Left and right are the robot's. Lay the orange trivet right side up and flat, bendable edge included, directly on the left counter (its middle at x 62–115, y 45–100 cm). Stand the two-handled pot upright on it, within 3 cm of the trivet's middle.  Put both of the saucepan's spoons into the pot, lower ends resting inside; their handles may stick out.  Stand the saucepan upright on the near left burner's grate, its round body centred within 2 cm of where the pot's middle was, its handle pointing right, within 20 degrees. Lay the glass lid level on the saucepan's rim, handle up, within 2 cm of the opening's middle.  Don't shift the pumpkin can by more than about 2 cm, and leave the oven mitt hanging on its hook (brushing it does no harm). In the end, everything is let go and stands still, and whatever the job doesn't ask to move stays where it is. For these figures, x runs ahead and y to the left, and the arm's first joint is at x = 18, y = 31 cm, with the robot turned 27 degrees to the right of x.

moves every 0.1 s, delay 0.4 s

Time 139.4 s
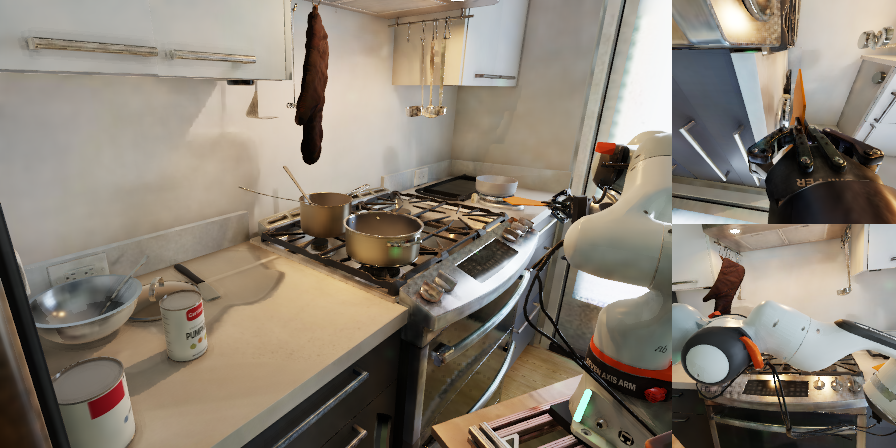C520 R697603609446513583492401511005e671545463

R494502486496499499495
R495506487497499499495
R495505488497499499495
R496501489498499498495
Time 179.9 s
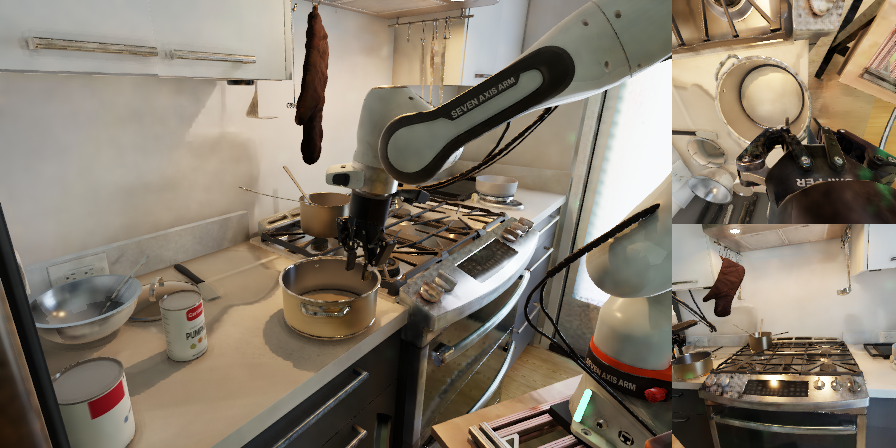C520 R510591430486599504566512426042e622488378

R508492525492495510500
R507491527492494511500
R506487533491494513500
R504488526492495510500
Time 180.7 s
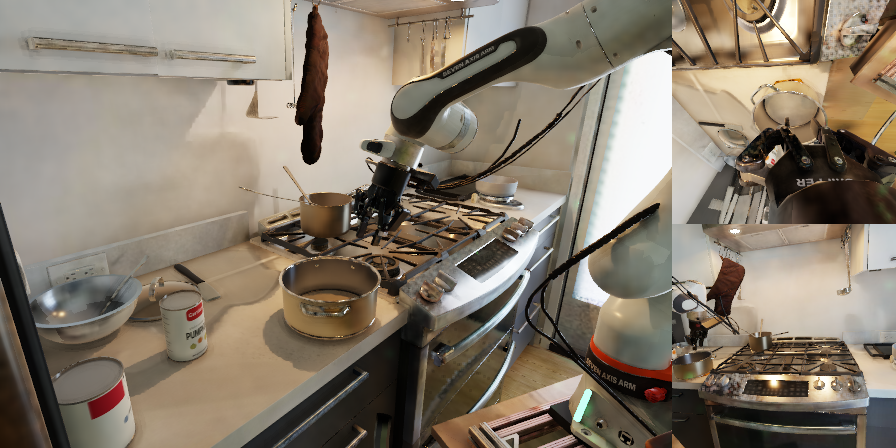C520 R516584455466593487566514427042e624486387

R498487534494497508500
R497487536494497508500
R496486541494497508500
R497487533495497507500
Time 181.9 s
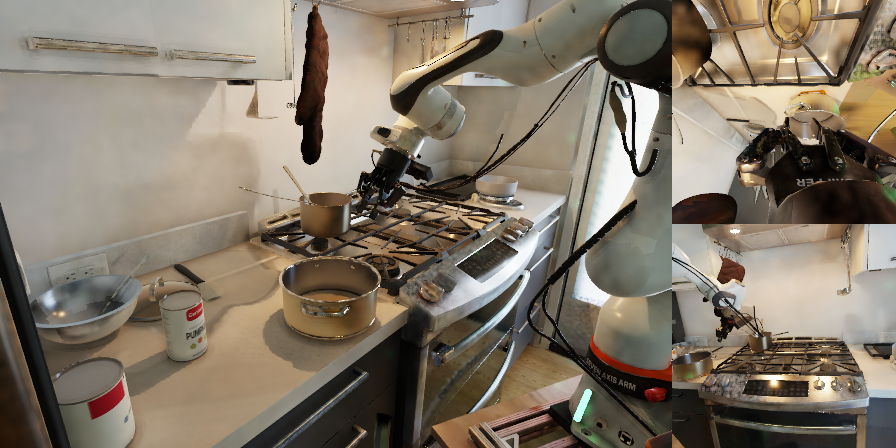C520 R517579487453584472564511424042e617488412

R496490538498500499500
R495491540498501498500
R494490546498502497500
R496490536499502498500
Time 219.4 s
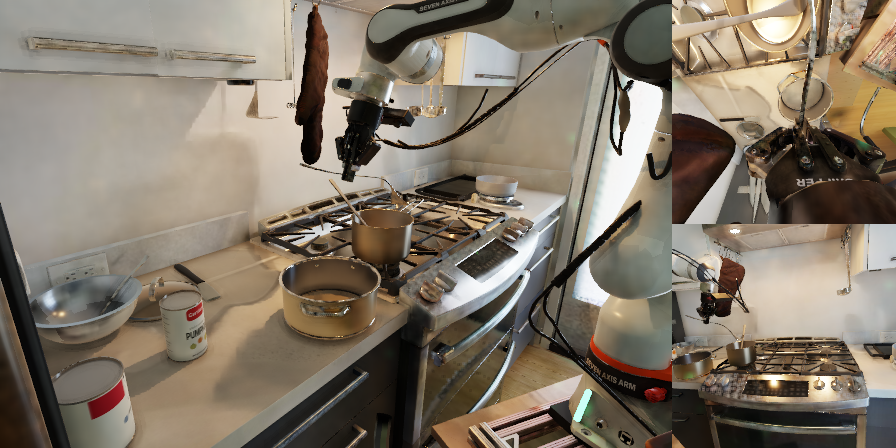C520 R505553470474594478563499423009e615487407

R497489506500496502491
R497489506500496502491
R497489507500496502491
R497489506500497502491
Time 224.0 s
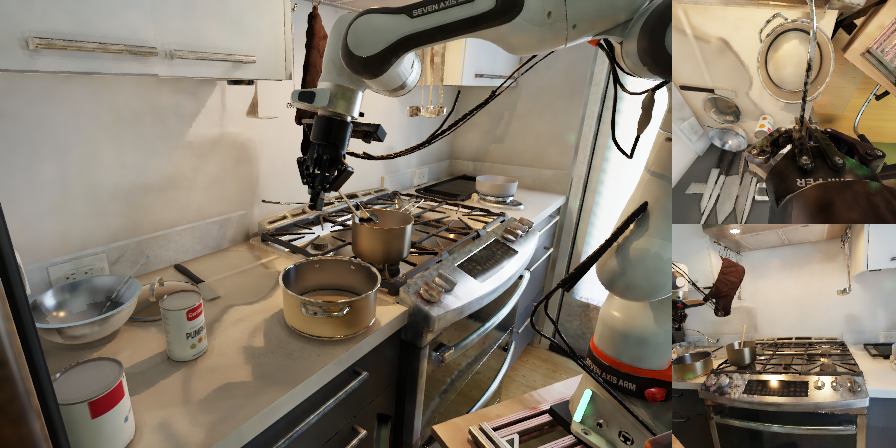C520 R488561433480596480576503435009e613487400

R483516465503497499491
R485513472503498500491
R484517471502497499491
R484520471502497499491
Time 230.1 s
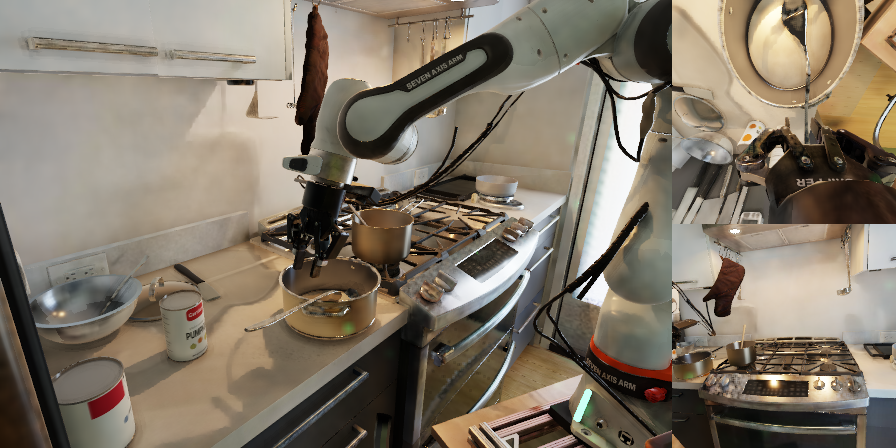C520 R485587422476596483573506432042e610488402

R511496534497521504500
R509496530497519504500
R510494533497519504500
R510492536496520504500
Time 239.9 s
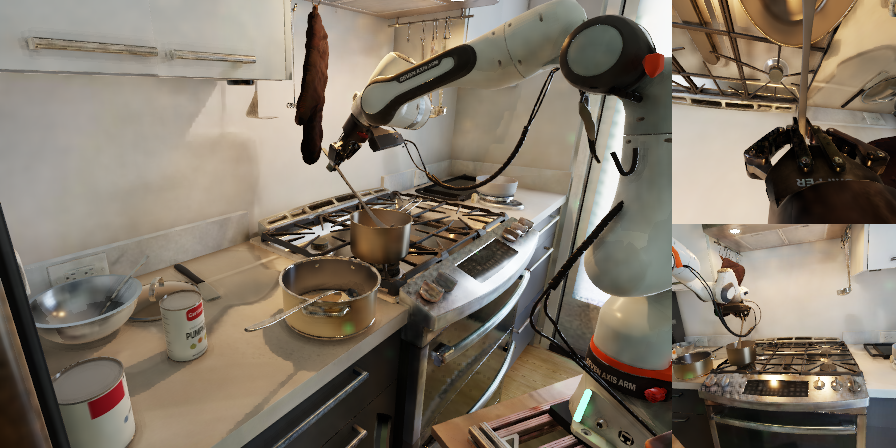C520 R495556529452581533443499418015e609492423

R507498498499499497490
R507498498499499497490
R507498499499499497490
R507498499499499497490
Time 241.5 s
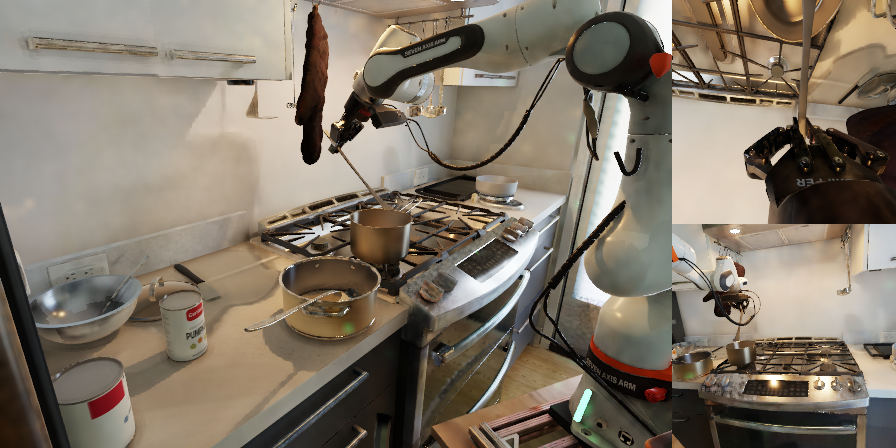C520 R497546528454583532443500418015e610491421

hold
hold
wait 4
R508502489500498501490
R516501479500495502490
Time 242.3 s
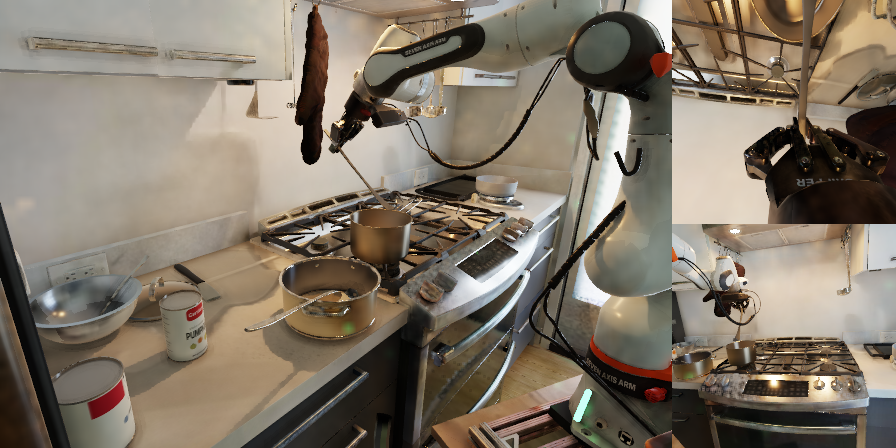C520 R497546528454583532443500418015e610491421

R525501468501492503490
R532499462502491504490
R536499459503490504490
R529499469503494503490
R522501466503493503490
R515502461502490503490
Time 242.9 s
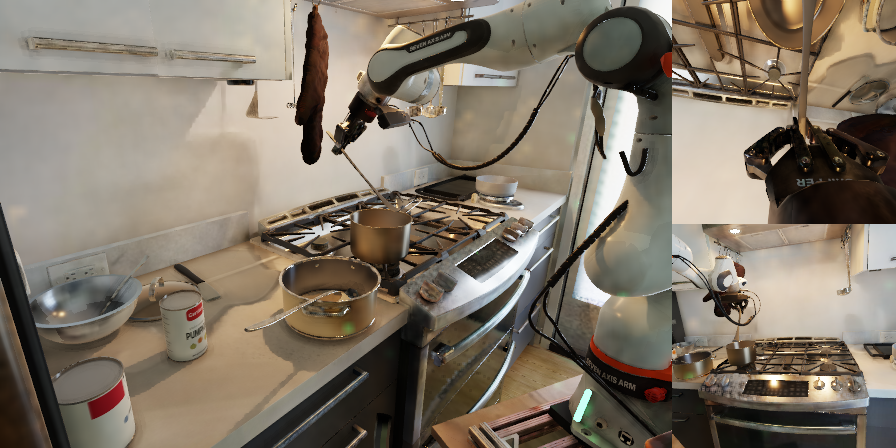C520 R500546523451582528449499414015e612490416

R512503454502487504490
R508502464501491503490
R502502462500490502490
R494502458500488501490
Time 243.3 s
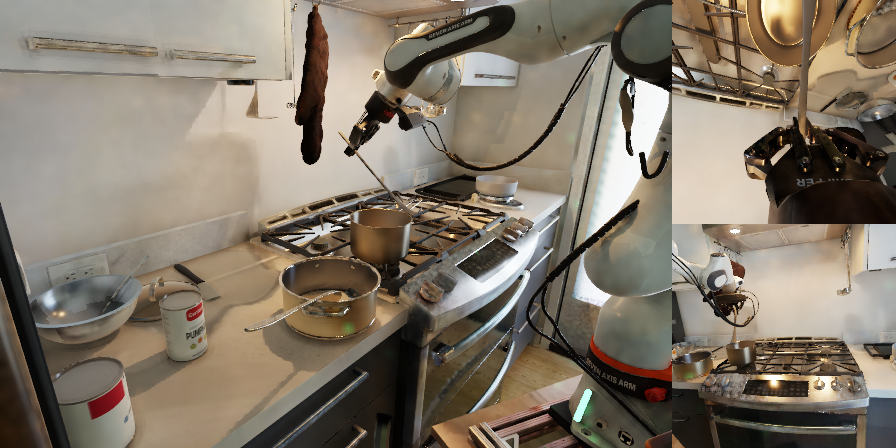C520 R508546513447581525457500410015e618487405

R487502453499485502490
R488501463499489502490
R486501463499489502490
R484501463499488501490
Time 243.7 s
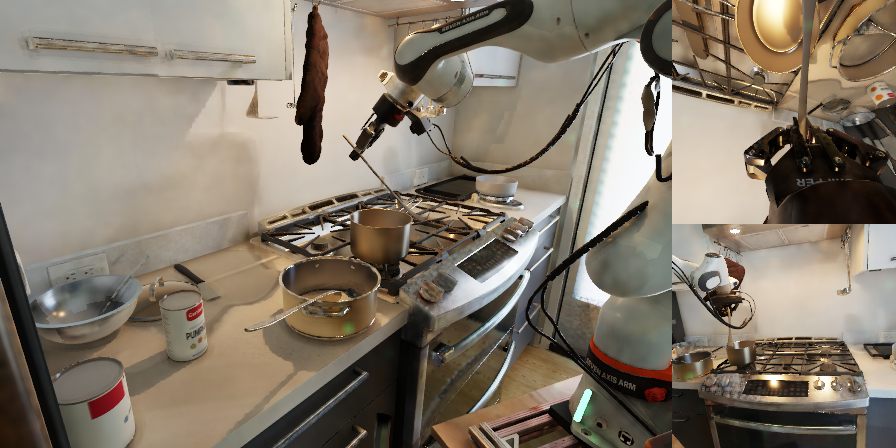C520 R510547502444580519468500405015e622486398

R480502458499486501490
R483501467499489501490
R481500466499489501490
R479501464498488501490
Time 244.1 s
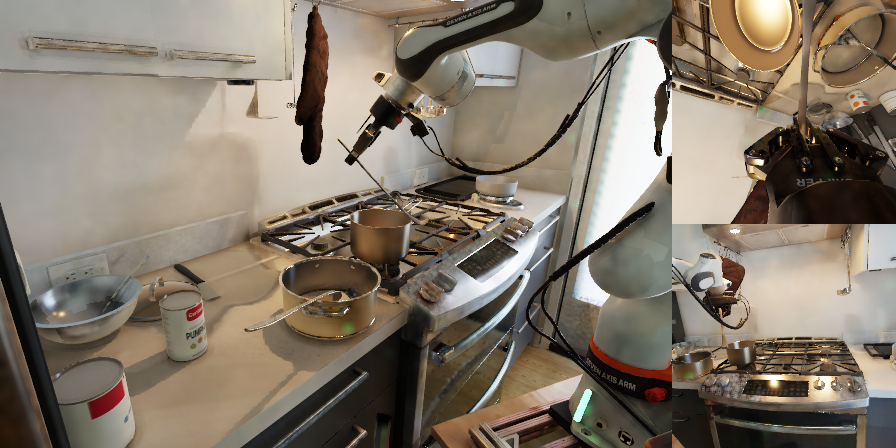C520 R506547491442581511480500402015e624486394

R476501458498486500490
R479499467498489501490
R476498467498489501490
R473497466498488501490
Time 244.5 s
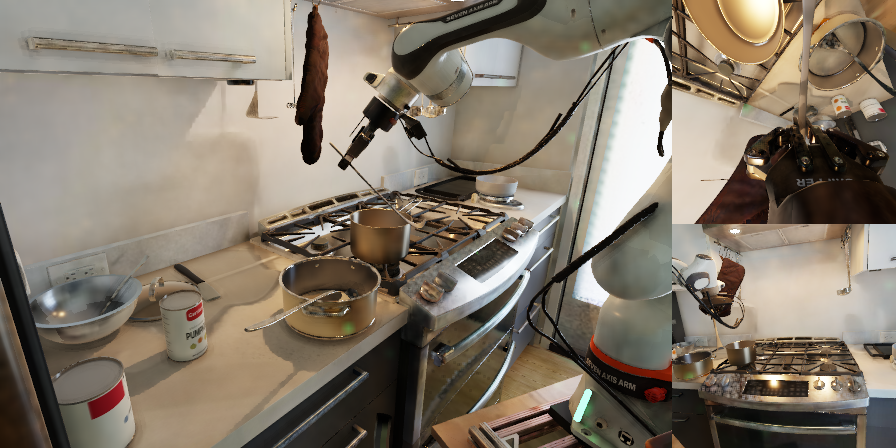C520 R502548480442581504493499400015e624486394

R471497465498487501490
R467497462497486501490
R465498461497486501490
R464499460497485500490
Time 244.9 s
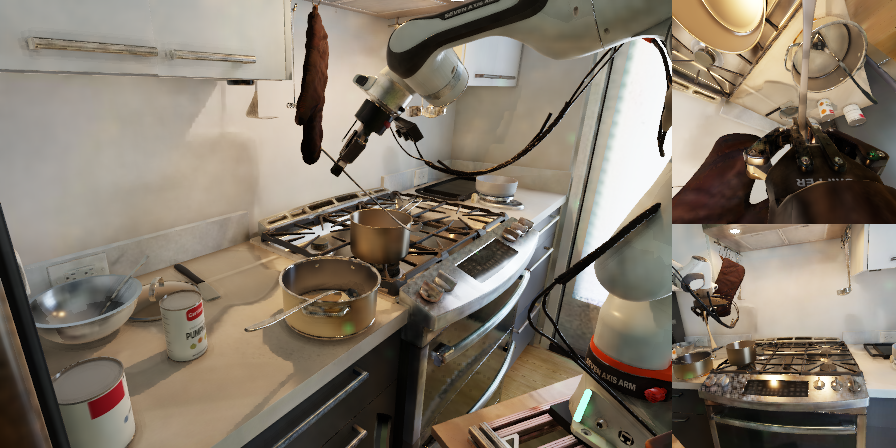C520 R497550469443582496505498400015e624486393

R463499460497484500490
R463500460497484500490
R464500460497484500490
R465501459497483499490
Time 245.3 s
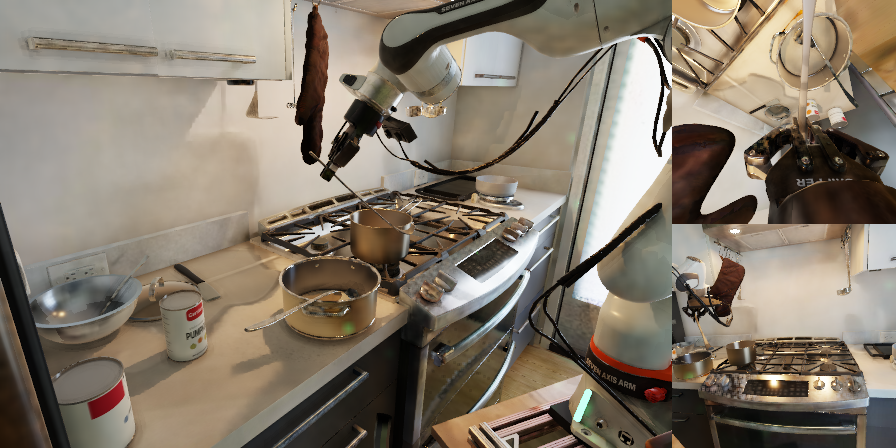C520 R492550457446583487519497402015e623486394

R466502459497483499490
R472501472498487499490
R473502472499486499490
R473503470500485499490
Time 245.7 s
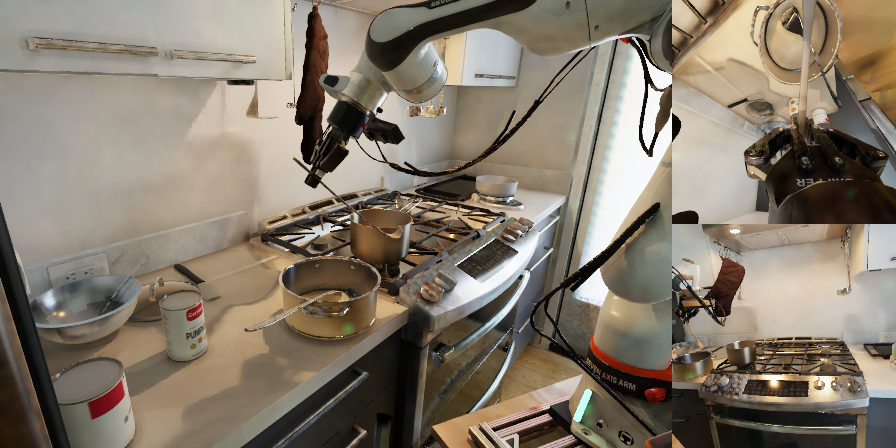C520 R485551444450584478534495406015e620486397

R472504467500484499490
R470507463501481499490
R470510462502479498490
R473509470502483499490
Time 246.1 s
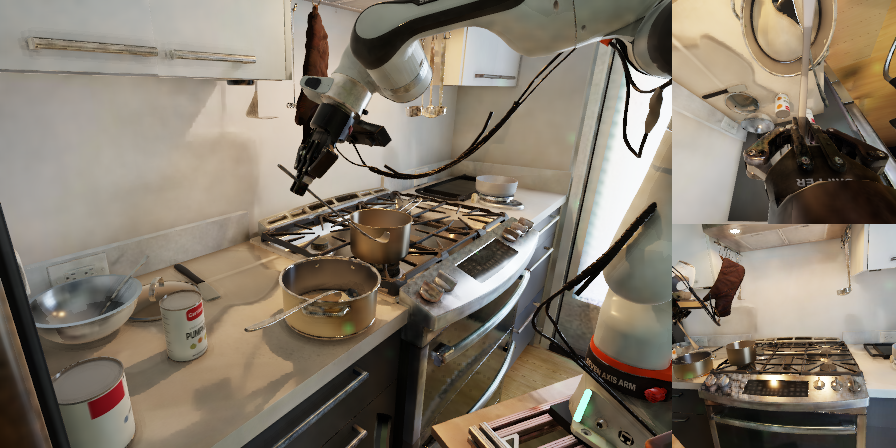C520 R479552433456584469548493412015e616487400

R473517476504482499490
R473524480506480500490
R476534487507480500490
R477542491507482500490
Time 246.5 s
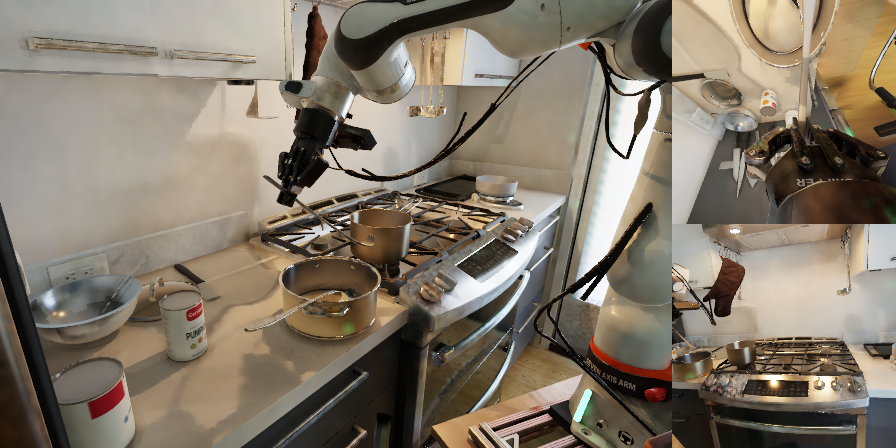C520 R475555421464586463563493423015e611488403

R479541496506486501490
R480543502504490502490
R482543505502494503490
R484540506502497503490
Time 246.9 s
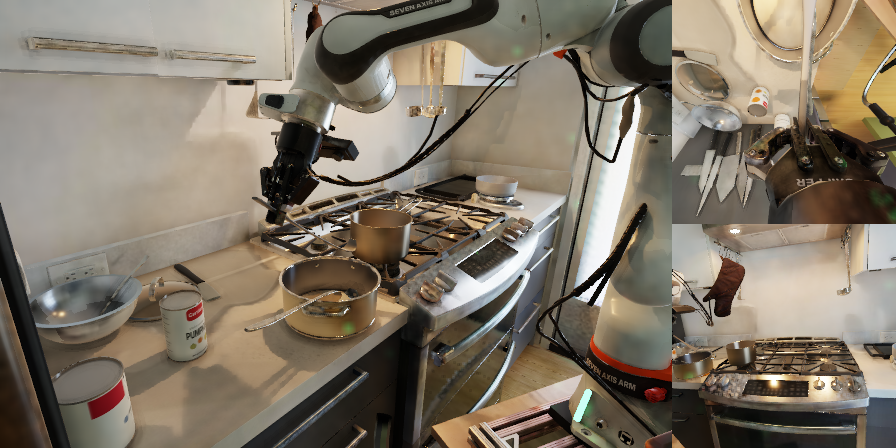C520 R471562414473589463577497436015e605490407

R487542507501499503490
R489540506
R491536506
R491528505
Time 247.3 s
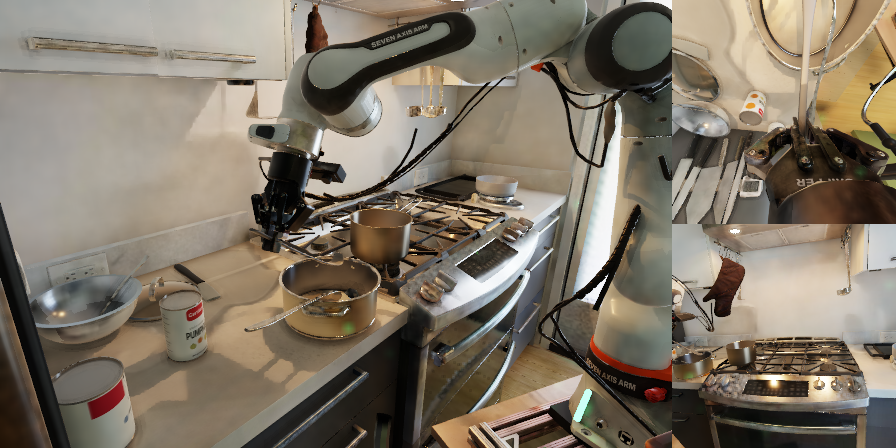C520 R469575414478591464583498445015e599492411

R492522507
R492518508
R492515509
R493513509
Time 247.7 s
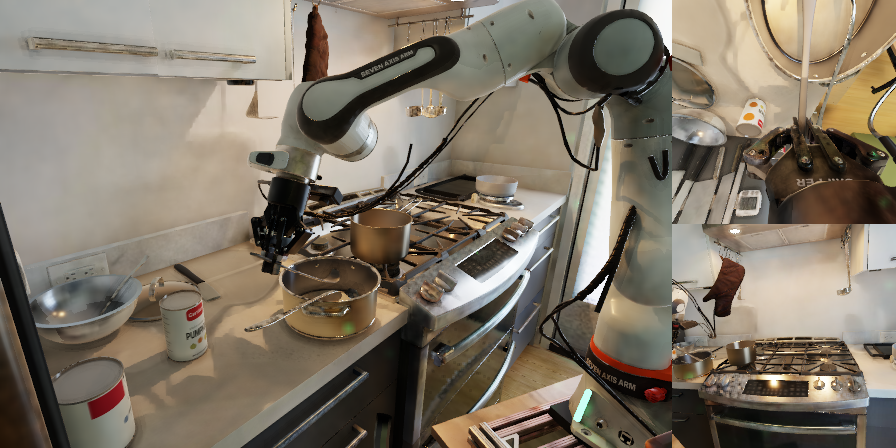C520 R468586416478591464584499446015e596494414

R493512509
R493511509
R493511509
R493511509
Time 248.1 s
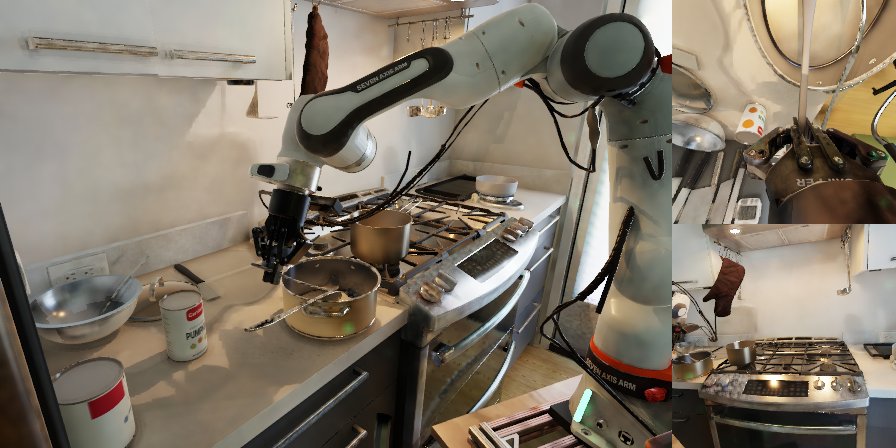C520 R468591417478590463584499446015e595495415

R493510508
R493508506
R492506505
R492504504
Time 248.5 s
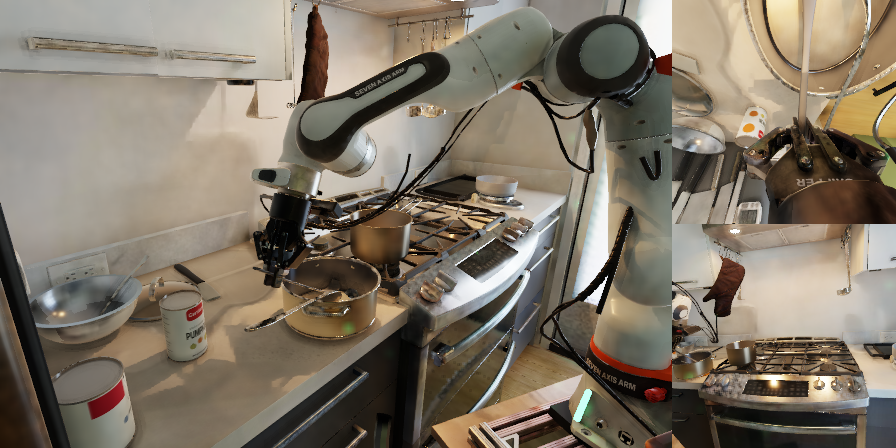C520 R469594419478590464584499446015e594496416

R493503504
R493503504
R493503504
R493503504
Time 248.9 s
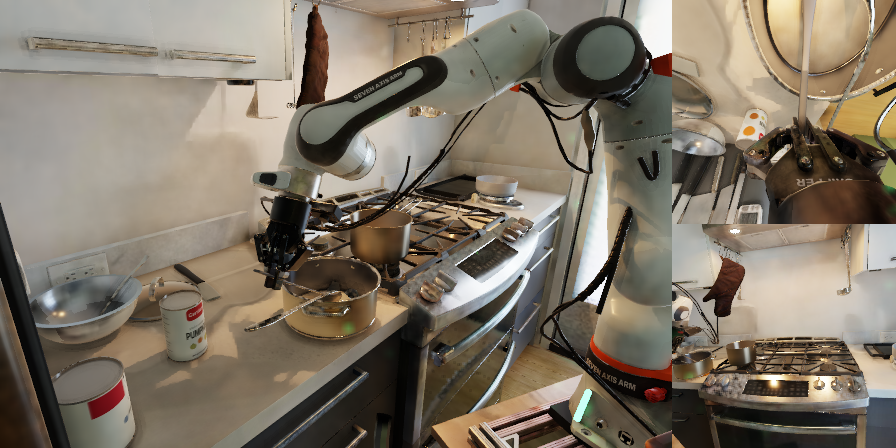C520 R469595420478590463584499446015e593496417

R493503504
R494503503
R496503501
R497502500
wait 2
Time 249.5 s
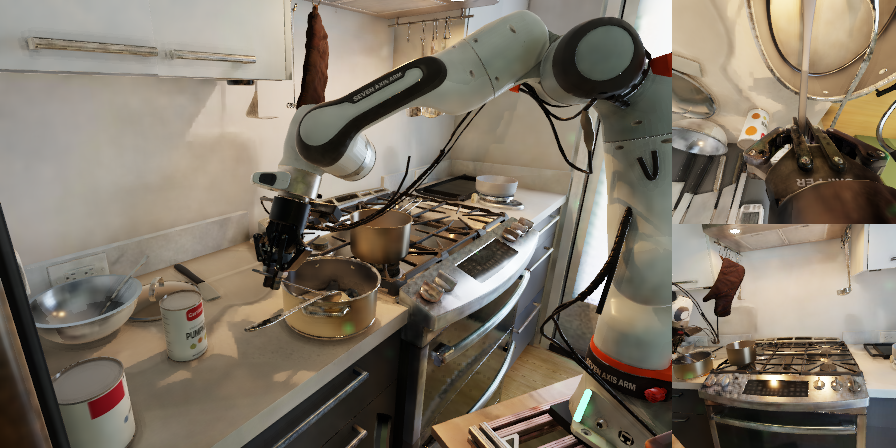C520 R468596420477590464584500445015e593496417

hold
R499500500500500500514
R499499500500500500506
R500498501500500500527
R500496501500500499519
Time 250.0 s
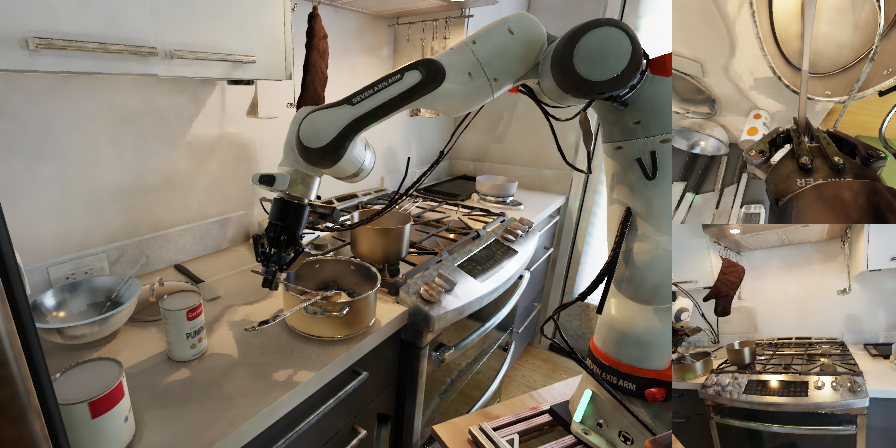C520 R467596421476590465584501445015e593496417

R503485504500500499519
R506474508500500500509
R501467515497503505500
R497462519495506510500
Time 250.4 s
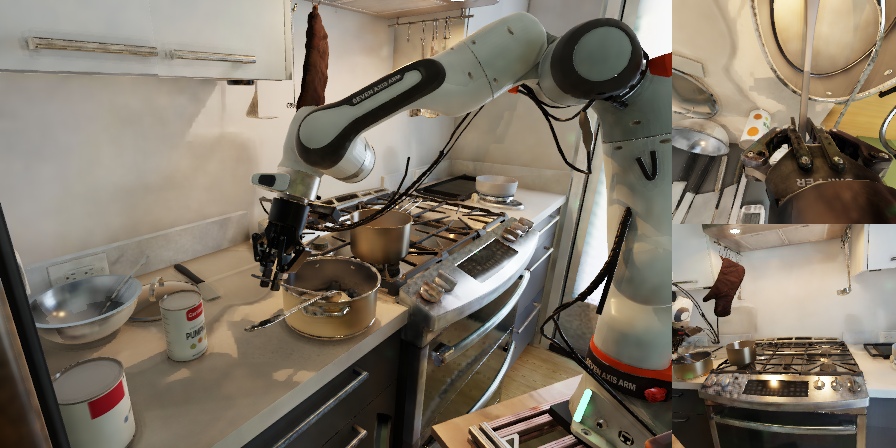C520 R467596421476591465584501445028e593496417

R488470518492509516505
R481481516491511520505
R473493514491513521509
R468500513491513520505
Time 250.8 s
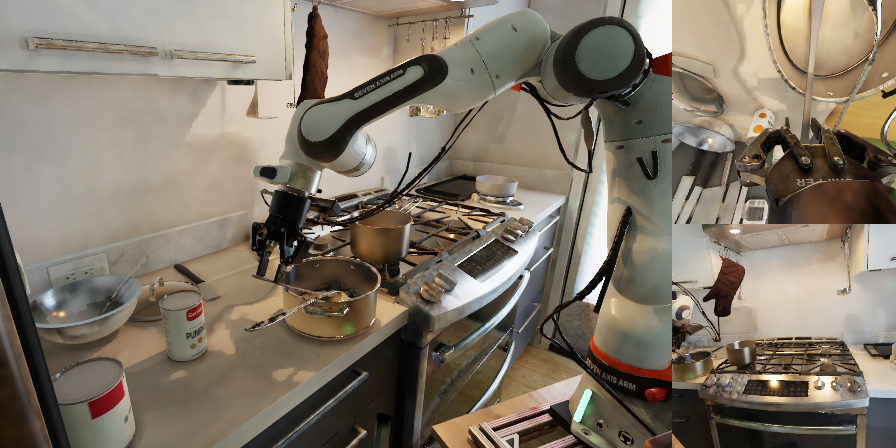C520 R466592425473590466583504444043e594496417

R462502512491513517510
R457502512491512515506
R455501512491511513500
R449498512490510512500
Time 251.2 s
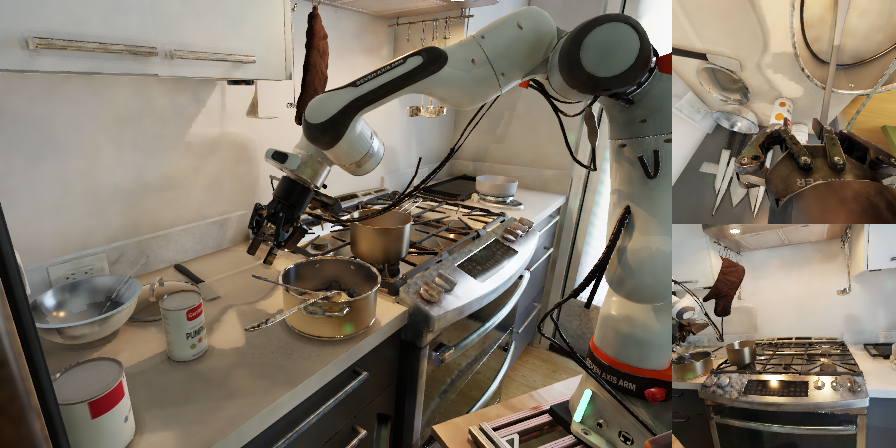C520 R459586432452580464574515434050e596495418

R445496513490510512500
R455496510491507509500
R458496509491506508507
R459497508492506507507
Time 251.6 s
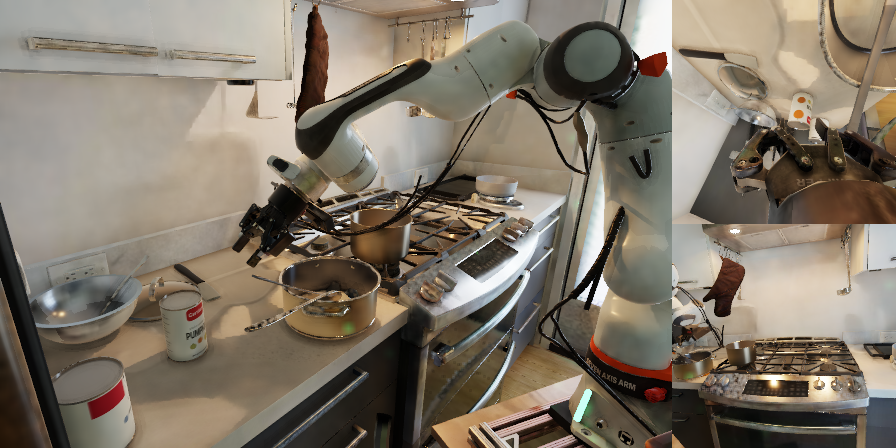C520 R449588436437570467562521425058e592498422

R453498511491508508513
R447500512491509508506
R445503512490510507505
R445509514489511506506
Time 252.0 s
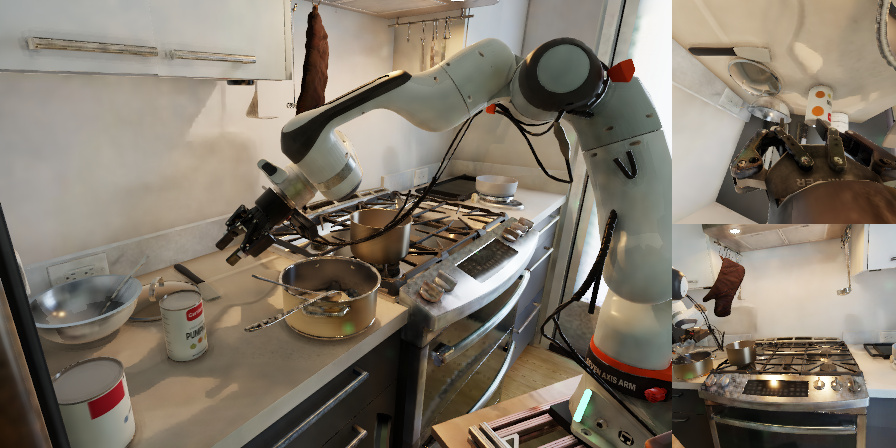C520 R439588440429563469555521419062e586504428

R446514517488513505507
R446517520488515504506
R458514515490512503500
R462518515490512501507
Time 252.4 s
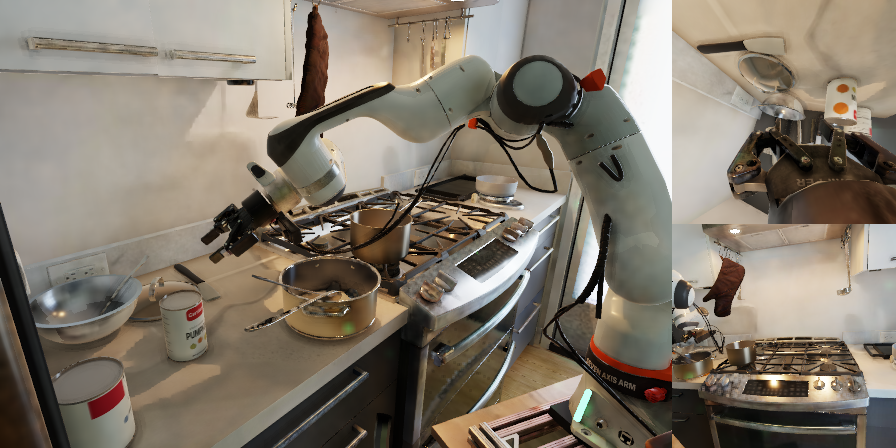C520 R428588445423557471547520414072e580511432

R468519514490512500507
R470519515491512499505
R473518513492510499500
R477515509493508499500
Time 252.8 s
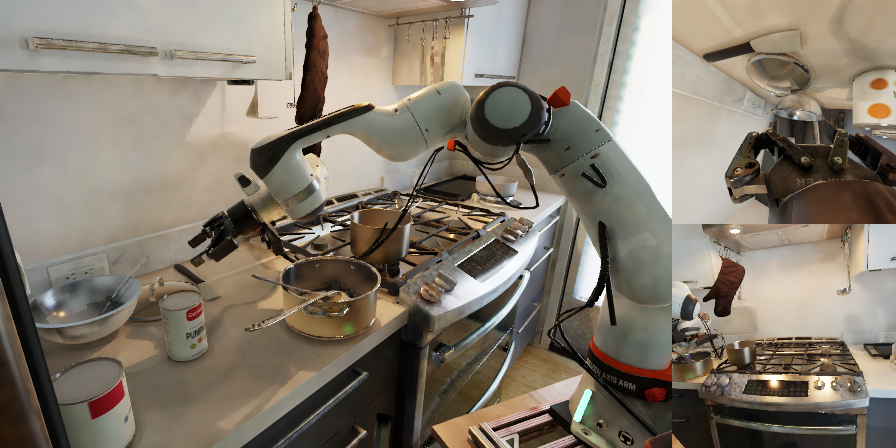C520 R417594451418553477536514408079e572522435

R479512507494507499500
R482510506495506499500
R484509504496505499500
R485508503496505499500
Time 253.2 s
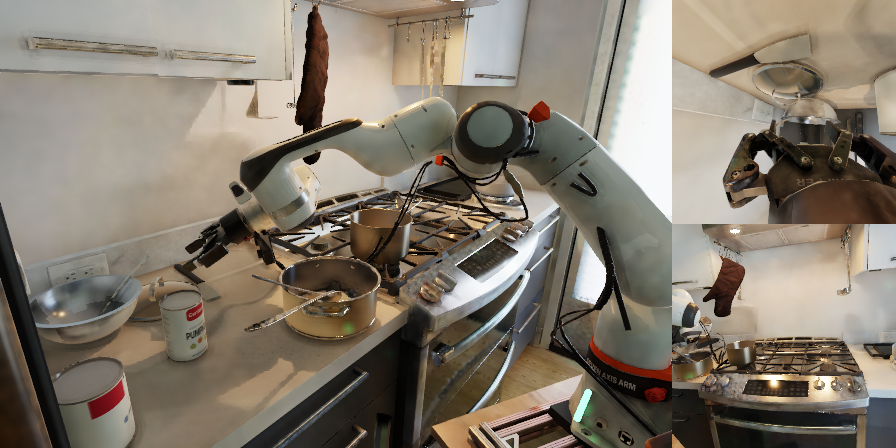C520 R411599456417552481527508404086e566529434

R486508502497505499500
R487508502497504499500
R487508501497504499500
R489506500497503499500
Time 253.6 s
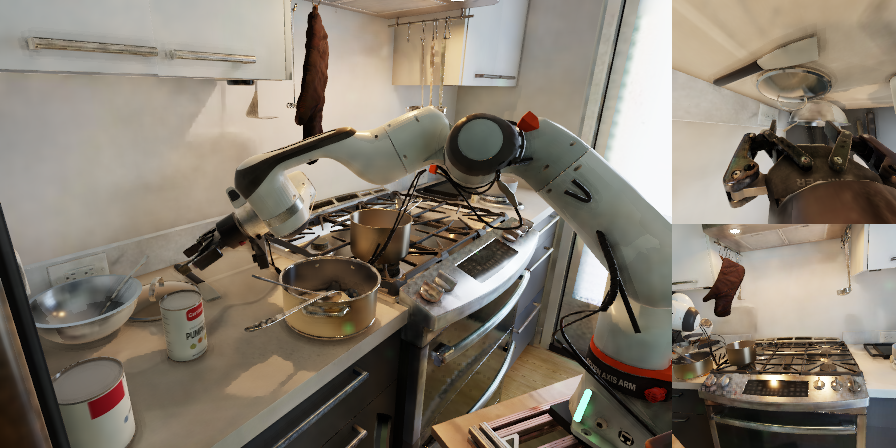C520 R408602458416552484522504402085e563533434

R490504498497502500500
R492503496
R493502496
R493501495
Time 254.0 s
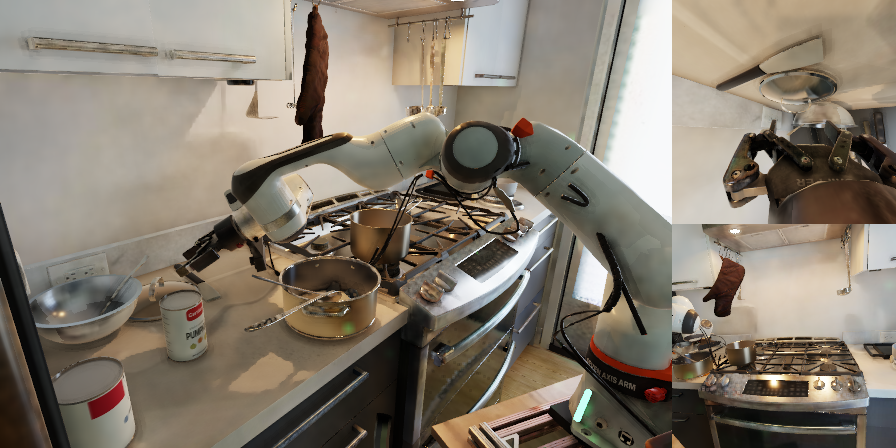C520 R406604460416553486518503402085e562536433

R493500495
R493500494
R494501494
R494501494
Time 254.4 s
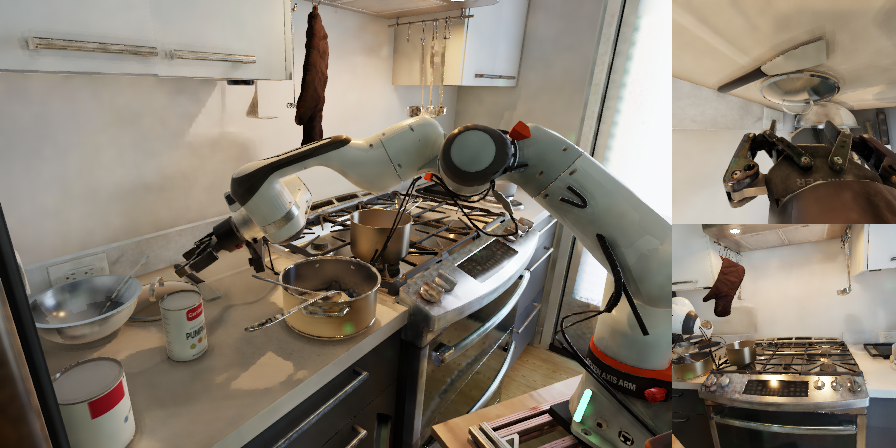C520 R406605461416553486517502402085e561537433

R494501494
R494501494
R494501494
R494501494
R494501494
R496502496
R498502499
hold
R500500502
hold
